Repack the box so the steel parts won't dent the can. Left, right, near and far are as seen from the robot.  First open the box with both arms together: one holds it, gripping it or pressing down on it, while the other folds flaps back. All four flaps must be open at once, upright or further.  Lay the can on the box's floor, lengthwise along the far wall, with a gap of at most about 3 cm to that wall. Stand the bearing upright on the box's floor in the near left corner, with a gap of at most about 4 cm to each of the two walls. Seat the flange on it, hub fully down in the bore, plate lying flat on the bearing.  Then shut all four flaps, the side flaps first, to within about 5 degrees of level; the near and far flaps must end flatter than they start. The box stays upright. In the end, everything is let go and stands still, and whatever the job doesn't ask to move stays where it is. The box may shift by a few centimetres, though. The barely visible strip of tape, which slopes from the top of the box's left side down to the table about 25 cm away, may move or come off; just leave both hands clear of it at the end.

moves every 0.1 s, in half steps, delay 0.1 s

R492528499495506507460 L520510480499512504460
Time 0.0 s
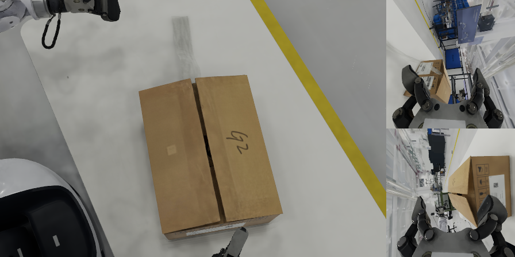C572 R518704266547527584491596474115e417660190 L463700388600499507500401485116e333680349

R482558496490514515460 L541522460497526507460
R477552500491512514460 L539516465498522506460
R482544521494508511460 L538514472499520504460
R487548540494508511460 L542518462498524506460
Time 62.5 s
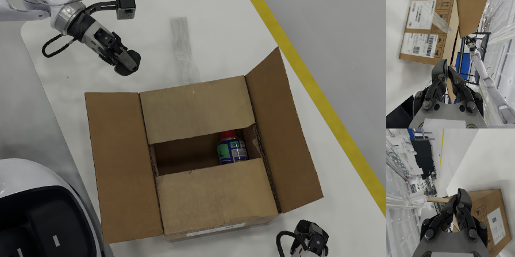C572 R559713276543544578476590462000e470636206 L464716353580523444519403486000e341675373

R525492552 L428522488
R512496560 L427522484
R509496540 L450516490
R481488527 L454514481
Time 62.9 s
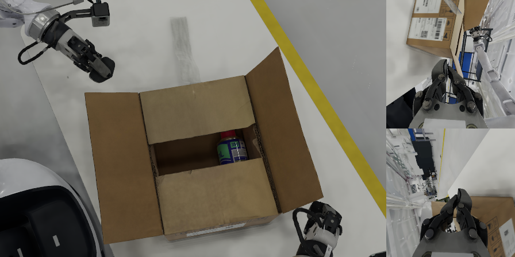C572 R562712286544544578477590463000e472638213 L451720350579524444519403486000e330672372

R459482525 L447514472
R454488521 L449518470
R446484508e479494441 L485510460
R433478496e471488428 L513500443
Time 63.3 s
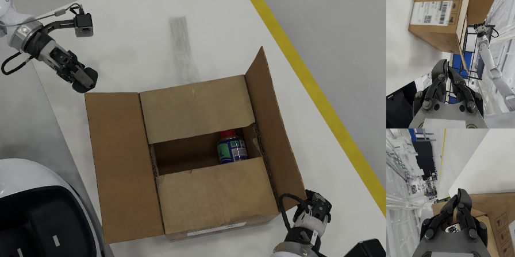C572 R554709289545544578477590462000e470635205 L444723345580524445520403485000e325670370

R430474489499500502500 L523496427
R457486490 L514496456
R456490492 L515470476
R442490489498500499500 L521450482
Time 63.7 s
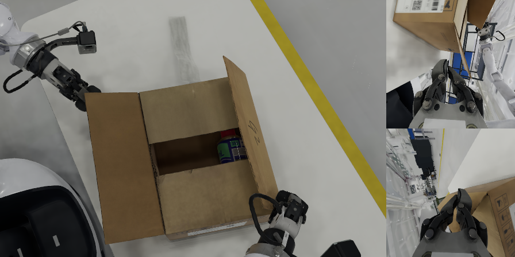C572 R543706287545545577476589462000e466632194 L447721335579524444520403486000e326672367

R430492487 L522440481
R432508488497498503500 L533442493502502501500
R434526488 L542440503503502503500
R436532489497500503500 L548436507505504504500
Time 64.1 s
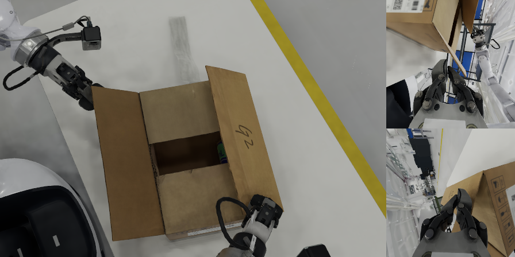C572 R530707285544546577476589460000e462629188 L454710333578527444522404485000e328672368

R458522493 L530458505
R469532497 L540468506506502502500
R470550500 L555476508507504509500
R460568500 L570462511508506507500
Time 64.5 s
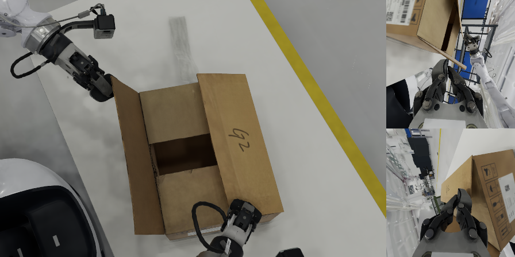C572 R524712284544547576476588460000e460630186 L460704334576532444527405481000e334674371

R477542500e487528506 L546474509506504502500
R492522499e490518503 L548488507507502503500
R503514499 L559506507509504510500
R500518500 L575498511507506509500
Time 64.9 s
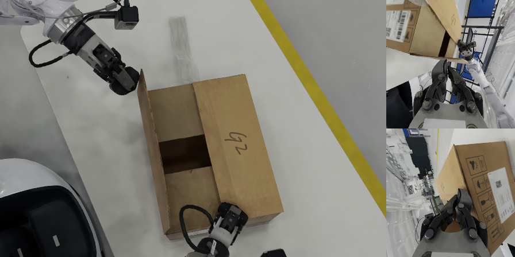C572 R519720284544548576475588459000e459635188 L473702336572541443532409475000e349676374

R498512499 L548496509505504504500
R496510499 L544510508506502502500
R497512497 L551532506506502507500
R495514496 L563534508505504508500
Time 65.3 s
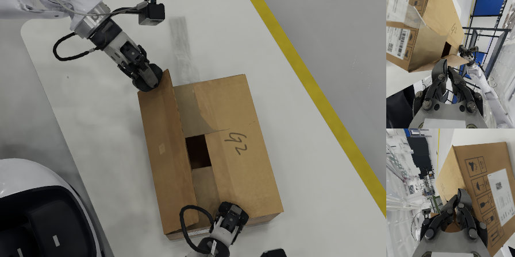C572 R520721285544546577476589460000e458636188 L483705338569546444536411470000e361676375

R495514496 L543520505
R496484488495500502514 L533530504
R494456481495500502508 L531552503
R503432480500500500505 L533564504
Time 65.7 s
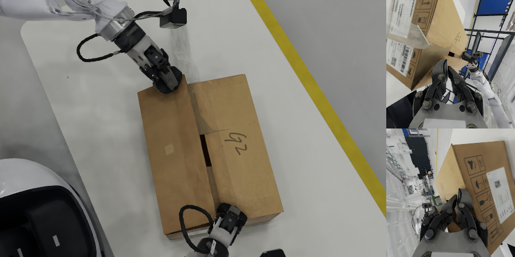C572 R519719282543550575474587458008e458633186 L491712340567548443536412469000e371676373

R506444496 L523544502
R502446490503498497540 L507530498
R497446469500500500540 L504516500
R499440461498500499539 L502520501
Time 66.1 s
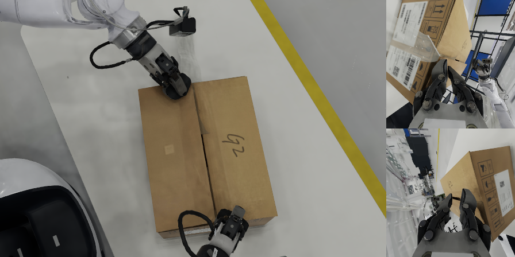C572 R519707278543548576474588459038e457625181 L494720340567548443537412469000e375676372

R499460474498500499520 L503514499
R499468478500500500540 L503506499
R497470480500500500540
R499470480501500498540
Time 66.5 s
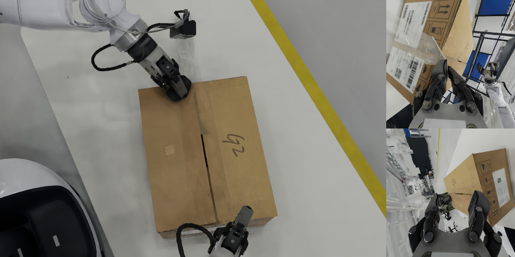C572 R519700273543549576474587459087e455618176 L494721340567548443537413469000e375676371

R497474484501500498528
R499480487500500500516
R500482489500500500506
R501484492
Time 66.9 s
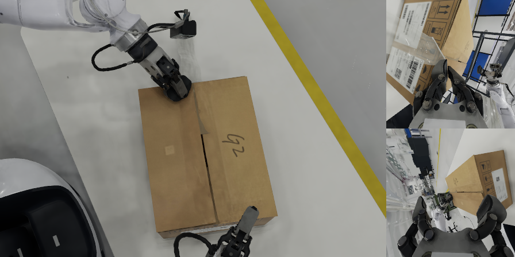C572 R518696270543548576475588459114e454613174 L494721340567548443537413469000e376676371

R500486494
R498486493
R499484491
R500490496
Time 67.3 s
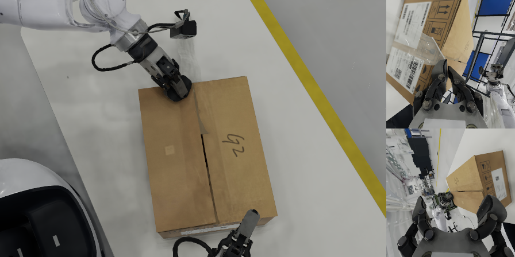C572 R518693269543548576475587459114e453611173 L494721340567548443537413469000e376676371

R500496500
R499498502
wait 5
L497456509500500500514
L495412519500500500508
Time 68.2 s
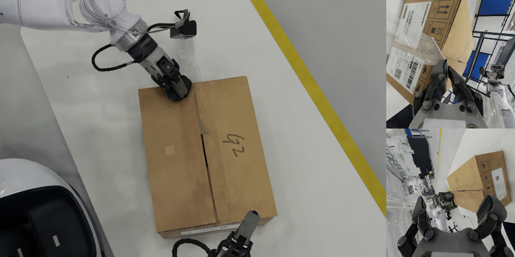C572 R518693269543548576475588459114e453610173 L493719340566550444538413469003e375676373

L489390541501500498540
L482394555501500498540
L476400564501500496540
L474402563501500496540
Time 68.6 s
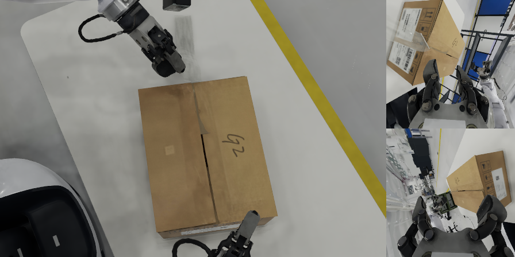C572 R518693269543548576475588459114e453610173 L490699349566549443538413468051e372673379

L485440539501498498540
L496476516501498498540
L498496499498500499534
L497496501498500499520
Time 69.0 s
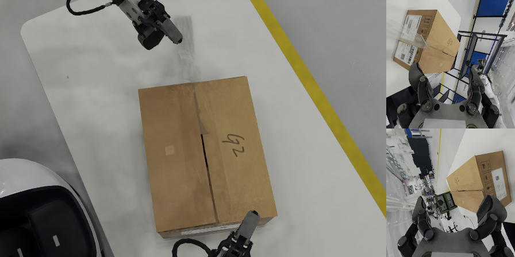C572 R518693269543548576475588459114e453610173 L488692354567549444538413468101e370670383

L499496502500500500508
L499496502
hold
hold
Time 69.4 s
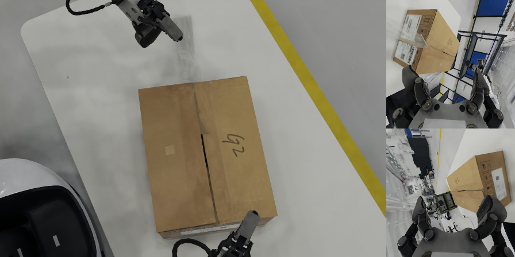C572 R518693269543548576475588459114e453610173 L488692354567549444538413468115e370670383

hold
hold
hold
hold
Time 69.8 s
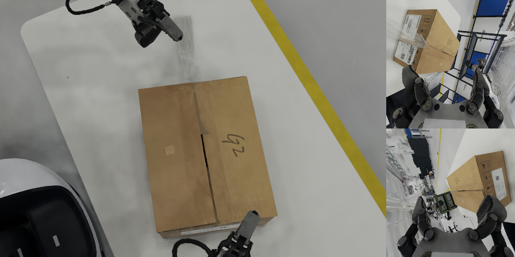C572 R518693269544548576475588459114e453610173 L488691354567549444538413468115e370670383

hold
hold
hold
hold
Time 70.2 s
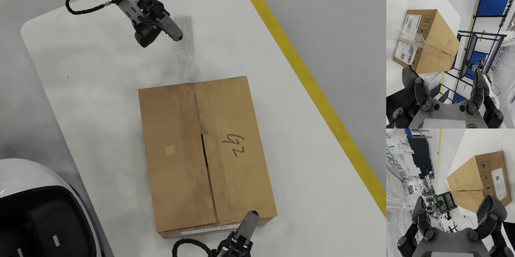C572 R518693269544548576475588459114e453610173 L488691354567549444538413468115e370670383

hold
hold
hold
hold
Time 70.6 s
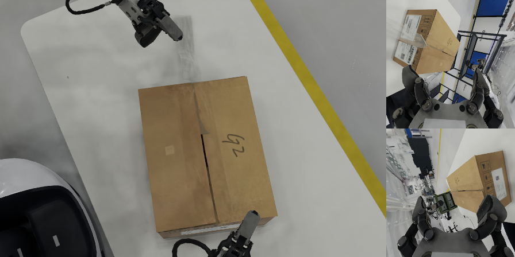C572 R518693269544548576475588459114e453610173 L488691354567549444538413468115e370670383

done
